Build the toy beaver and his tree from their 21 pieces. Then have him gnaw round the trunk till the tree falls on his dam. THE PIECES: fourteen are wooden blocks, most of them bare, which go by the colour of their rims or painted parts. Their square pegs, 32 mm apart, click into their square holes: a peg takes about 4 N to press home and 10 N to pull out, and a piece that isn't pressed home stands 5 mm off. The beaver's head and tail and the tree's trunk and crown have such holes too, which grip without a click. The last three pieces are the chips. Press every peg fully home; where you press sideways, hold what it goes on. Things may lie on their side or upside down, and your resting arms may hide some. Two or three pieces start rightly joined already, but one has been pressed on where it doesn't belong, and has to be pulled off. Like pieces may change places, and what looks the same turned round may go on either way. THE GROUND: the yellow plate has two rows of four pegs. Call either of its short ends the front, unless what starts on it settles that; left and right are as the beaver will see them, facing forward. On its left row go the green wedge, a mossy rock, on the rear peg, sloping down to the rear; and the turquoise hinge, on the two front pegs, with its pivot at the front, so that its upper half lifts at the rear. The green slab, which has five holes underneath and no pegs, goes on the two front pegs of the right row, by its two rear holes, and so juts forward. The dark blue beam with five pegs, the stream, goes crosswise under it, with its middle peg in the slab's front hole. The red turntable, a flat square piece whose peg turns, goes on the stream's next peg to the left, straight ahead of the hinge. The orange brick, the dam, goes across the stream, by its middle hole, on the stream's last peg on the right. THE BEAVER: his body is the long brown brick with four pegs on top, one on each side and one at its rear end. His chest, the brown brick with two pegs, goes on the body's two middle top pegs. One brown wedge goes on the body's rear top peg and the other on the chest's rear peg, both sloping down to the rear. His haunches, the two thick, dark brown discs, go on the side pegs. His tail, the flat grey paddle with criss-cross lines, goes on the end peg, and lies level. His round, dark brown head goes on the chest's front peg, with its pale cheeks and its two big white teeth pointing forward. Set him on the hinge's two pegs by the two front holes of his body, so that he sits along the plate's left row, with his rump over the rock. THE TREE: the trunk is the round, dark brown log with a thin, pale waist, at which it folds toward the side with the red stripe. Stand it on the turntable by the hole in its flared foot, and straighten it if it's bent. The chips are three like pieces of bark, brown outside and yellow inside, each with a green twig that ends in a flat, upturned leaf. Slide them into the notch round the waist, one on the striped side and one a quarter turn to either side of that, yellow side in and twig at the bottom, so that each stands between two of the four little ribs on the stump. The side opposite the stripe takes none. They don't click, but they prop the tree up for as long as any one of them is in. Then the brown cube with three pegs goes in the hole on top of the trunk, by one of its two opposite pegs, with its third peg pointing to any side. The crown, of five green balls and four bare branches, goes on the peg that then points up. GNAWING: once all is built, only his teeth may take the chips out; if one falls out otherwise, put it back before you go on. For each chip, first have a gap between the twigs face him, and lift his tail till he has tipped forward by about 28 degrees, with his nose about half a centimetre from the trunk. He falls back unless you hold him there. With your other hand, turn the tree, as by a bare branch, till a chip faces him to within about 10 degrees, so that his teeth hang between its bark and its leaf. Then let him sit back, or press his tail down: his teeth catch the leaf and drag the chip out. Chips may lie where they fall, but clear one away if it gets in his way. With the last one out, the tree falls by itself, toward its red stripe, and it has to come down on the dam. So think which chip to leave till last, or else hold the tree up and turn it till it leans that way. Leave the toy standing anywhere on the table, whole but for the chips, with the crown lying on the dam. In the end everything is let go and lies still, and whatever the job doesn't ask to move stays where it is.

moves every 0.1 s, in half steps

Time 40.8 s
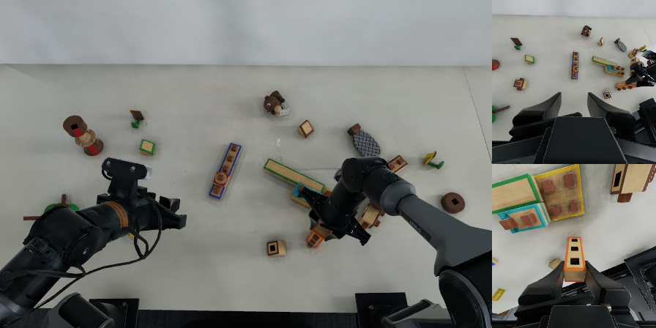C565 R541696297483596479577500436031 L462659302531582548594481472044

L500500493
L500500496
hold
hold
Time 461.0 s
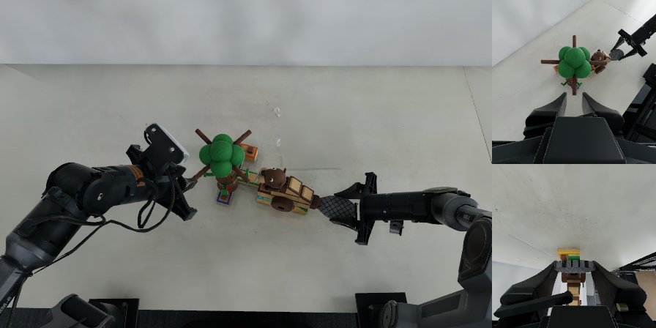C565 R552700312432571518474500403056 L473654312543581540569500427025

R500500500500500500495
R500500500500500500508
hold
hold
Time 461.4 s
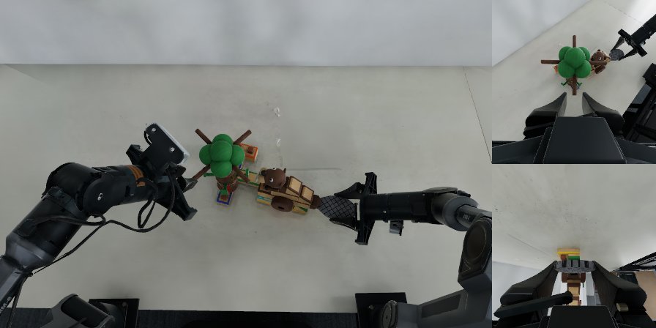C565 R552700312432571518474500403056 L473654312543581540569500427025

hold
L502502504500498500500
L504504505501496498500
L508512509
L510520515
L512526519
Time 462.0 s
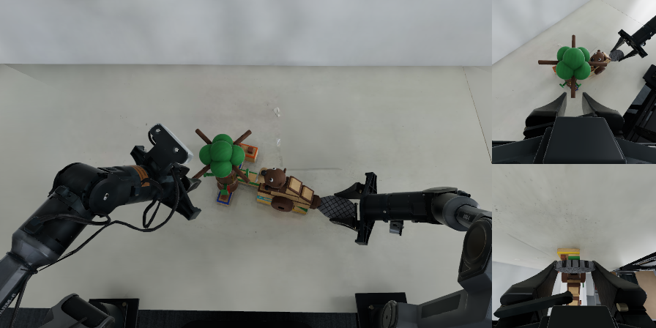C565 R552700312432571518474500403056 L475656312543581540569499428025

L514530520
L512528519
L512526519
L510520515
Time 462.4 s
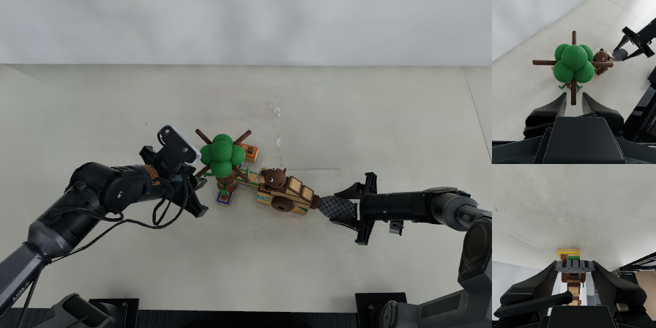C565 R552700312432571518474500403056 L477660315543581540569499428025

L508516514
L504508509
L501504505
L501502503
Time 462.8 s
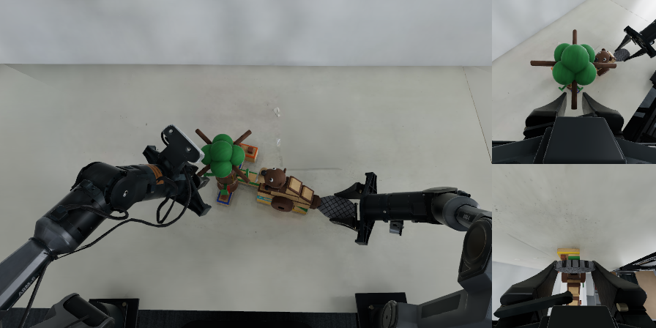C565 R552700312432571518474500403056 L478662316542581540569500428025

hold
hold
hold
hold
L501500503500498500485
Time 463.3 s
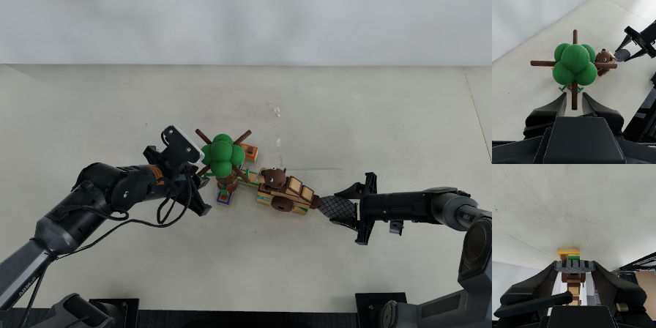C565 R552700312432571518474500403056 L478662316542581541570500428021

L499500502500500500485
L503500499500494500493
L506500497500488500500
L511500493500476500500
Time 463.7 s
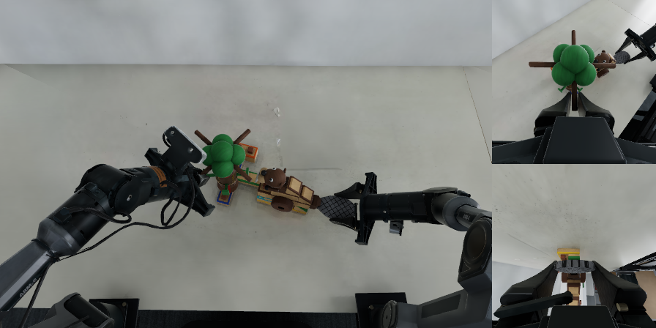C565 R552700312432571518474500403056 L479662315541581542573499431011

L515498490500466500500
L518498489500456500500
L519496490500450500500
L520496493500450500500
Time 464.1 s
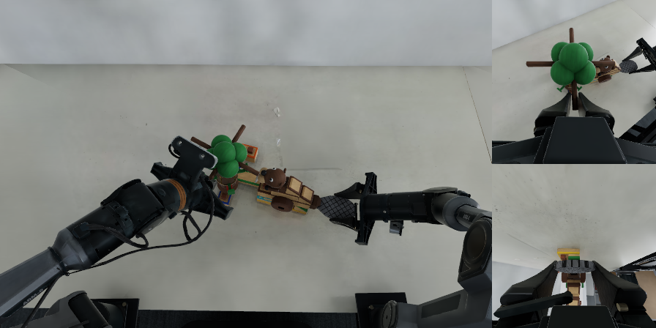C565 R552700312432571518474500403056 L483663313531581550586498450011

L518496497499452502500
L512494500501462503500
L505494503501470503500
L499492506502482504500
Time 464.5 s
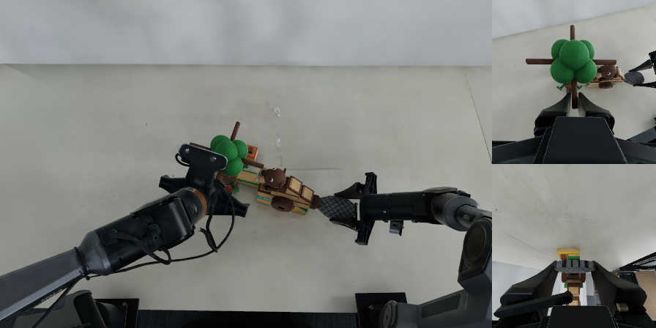C565 R552700312432571518474500403056 L486663312520582554595498468011

L496490507503490502500
L496490507
L496490507
L494490506
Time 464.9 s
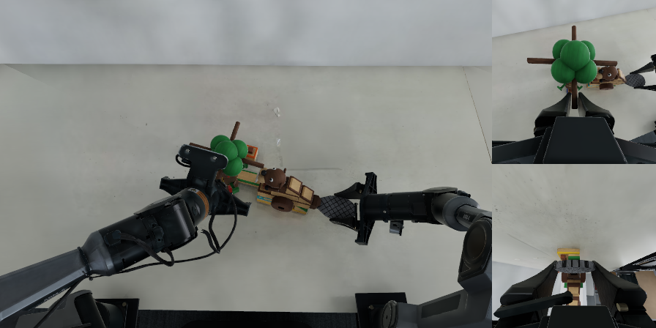C565 R552700312432571518474500403056 L486663312519581555595498470011

L494492506
L497492505
L498494503
L499496502
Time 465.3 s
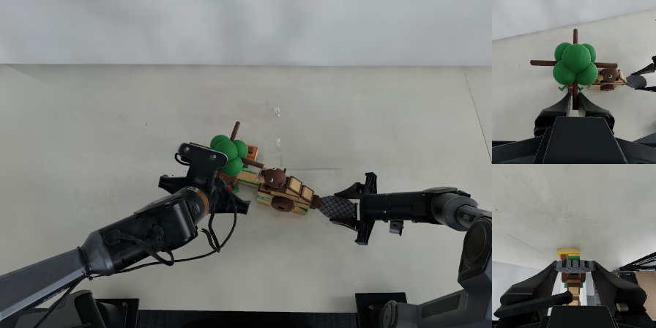C565 R552700312432571518474500403056 L486662313518581556596500471011

hold
hold
hold
L500500500500500500514
L500500500500500500514
